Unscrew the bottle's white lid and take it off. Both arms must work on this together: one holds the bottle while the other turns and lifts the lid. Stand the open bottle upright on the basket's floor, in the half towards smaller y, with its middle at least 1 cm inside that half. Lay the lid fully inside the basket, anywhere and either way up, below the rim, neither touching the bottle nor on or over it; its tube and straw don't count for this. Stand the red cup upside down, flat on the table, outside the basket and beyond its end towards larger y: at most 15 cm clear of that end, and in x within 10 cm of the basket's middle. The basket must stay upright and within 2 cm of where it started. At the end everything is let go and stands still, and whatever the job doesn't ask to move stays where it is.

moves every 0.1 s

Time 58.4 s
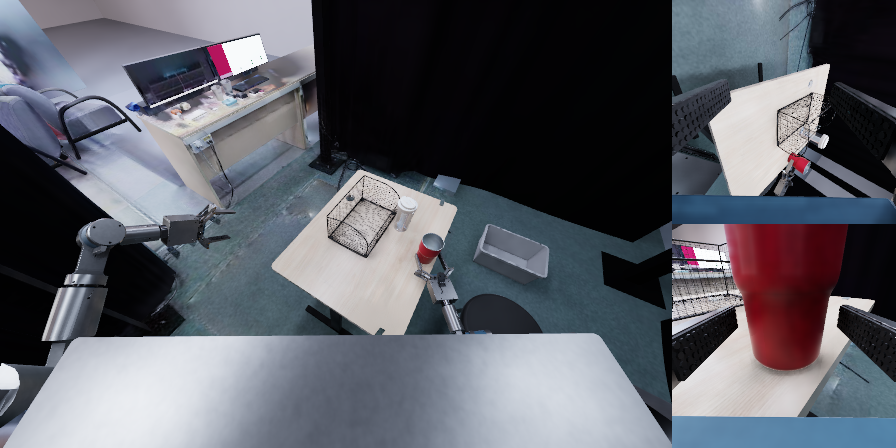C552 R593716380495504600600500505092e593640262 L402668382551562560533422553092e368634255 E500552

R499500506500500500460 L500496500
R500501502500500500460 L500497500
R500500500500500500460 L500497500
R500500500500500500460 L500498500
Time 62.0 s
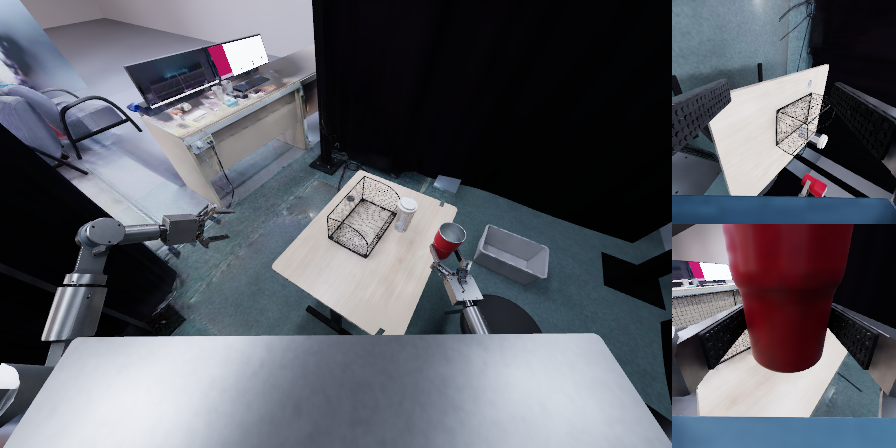C552 R593681367495504600600501505074e611638210 L402667382551562560533422553092e368634255 E500552

R502487494
R502489495
R502495498
R501498500
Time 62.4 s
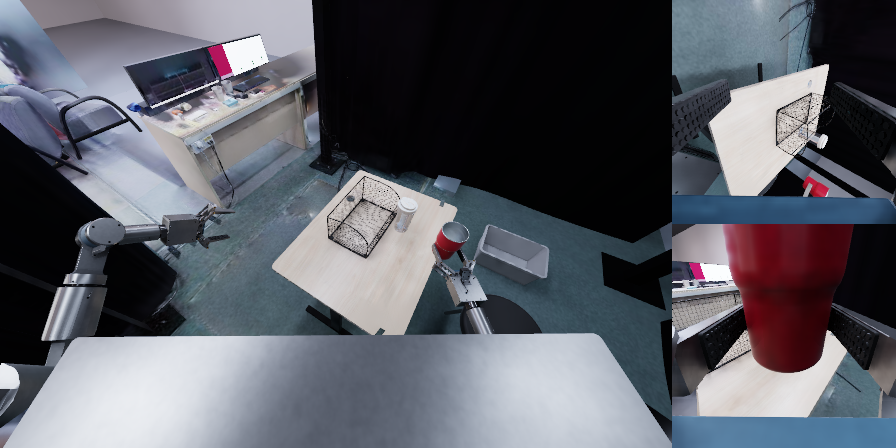C552 R593678365495504600600501505074e612637207 L402667382551562560533422553092e368634255 E500552

hold
hold
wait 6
R500500500500499499490e501500500
R498500501501499496490e501500501
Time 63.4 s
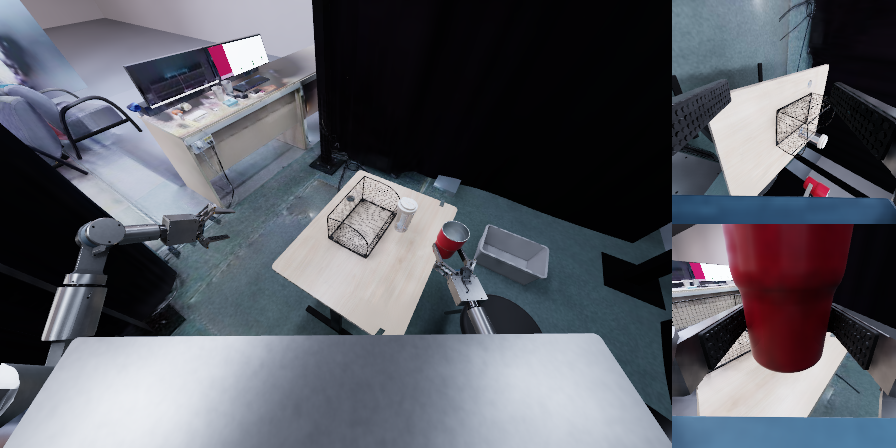C552 R594677365495504600600499505074e612637208 L402667382551562560533422553092e368634255 E500552

R495499503501499492490e499502503
R492498504502498489490e498502504
R490497505504497486490e497503506
R487497506504497483490e496504508
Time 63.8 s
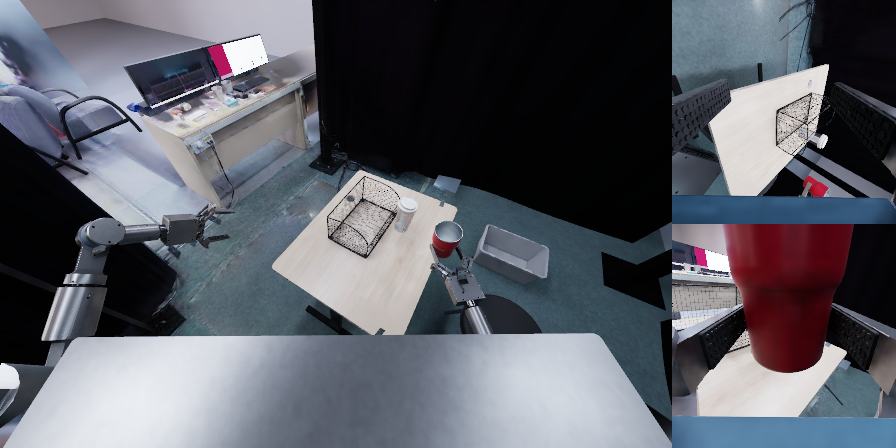C552 R591677366492501600598479508074e611637209 L402667382551562560533422553092e368634255 E500552

R483496507505496480490e495504508
R480496507506495478490e494505510
R478497507507495475490e494505511
R475496508508495473490e493505512
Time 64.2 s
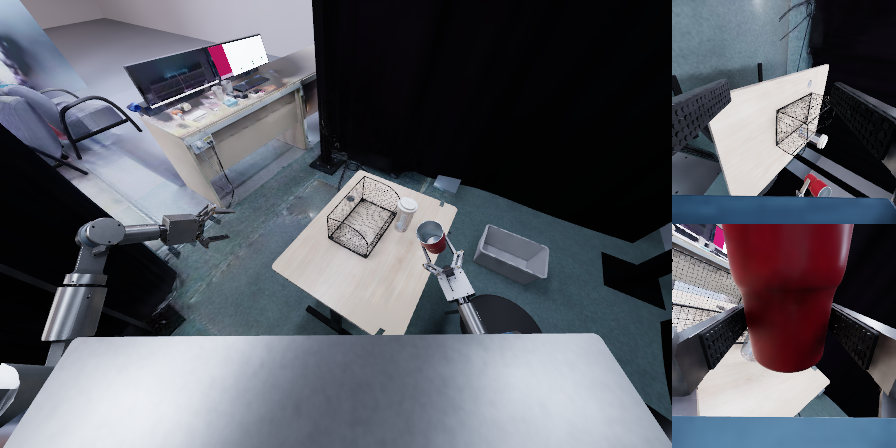C552 R582676369485496599583445511074e609639214 L402667382551562560533422553092e368634255 E500552

R472496508509495472490e492505513
R470497507509495471490e492505514
R467498507510494469490e492505515
R464498506512494468490e492505516
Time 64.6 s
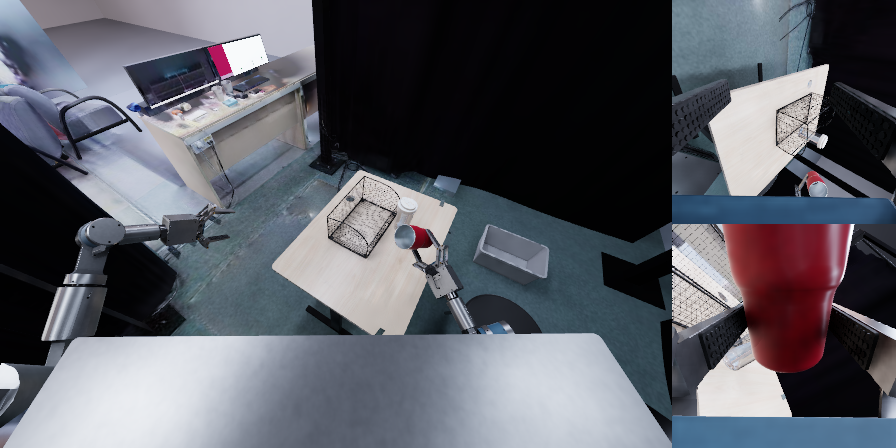C552 R568675372474492596547412505074e605641220 L402667382551562560533422553092e368634255 E500552

R463499504513494468490e492504516
R460500503514493468490e491504517
R460502501514493468490e491504517
R458502501515493468490e491503517
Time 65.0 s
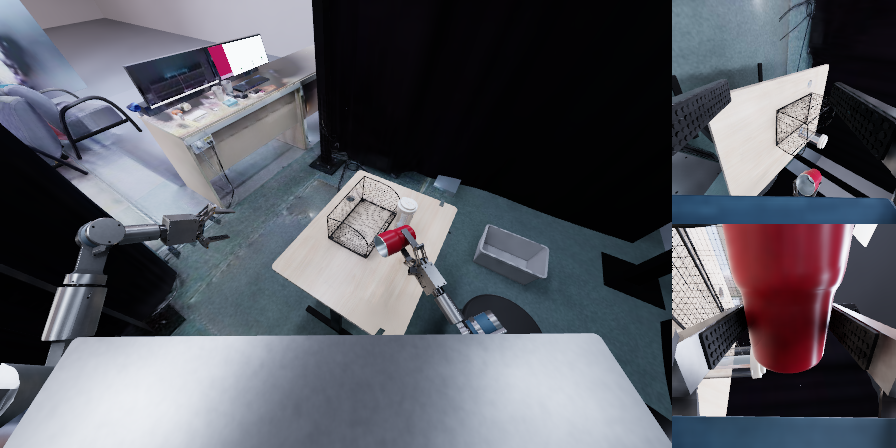C552 R551675373459489590499401487074e602643227 L402667382551562560533422553092e368634255 E500552

R458503499517493469490e490503518
R459504497517492470490e491502517
R459506496517492471490e491502516
R460507494518492472490e491501516
